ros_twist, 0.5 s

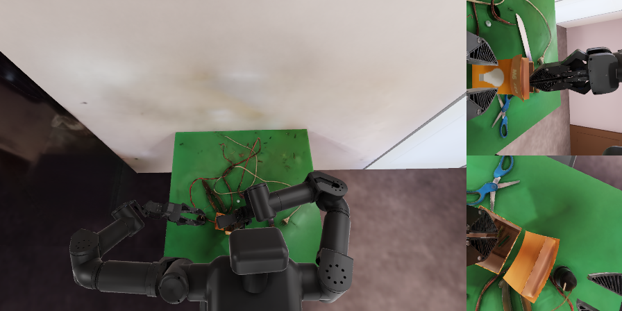R 219 65 159, -11 28 -95, 94 34 -1, 6. L 236 207 182, -11 -91 -41, -99 12 0, 30. Camera 49 49 1361, 39 2 -92, 1 -100 -1

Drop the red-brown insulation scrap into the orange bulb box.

right_twist: {linear: {x: 0.001, y: 0.001, z: 0.001}, angular: {x: 0.00, y: 0.00, z: 0.00}}
right_gripper: {position: 0.024}
left_twist: {linear: {x: 0.000, y: 0.000, z: 0.000}, angular: {x: 0.00, y: 0.00, z: 0.00}}
left_gripper: {position: 0.030}
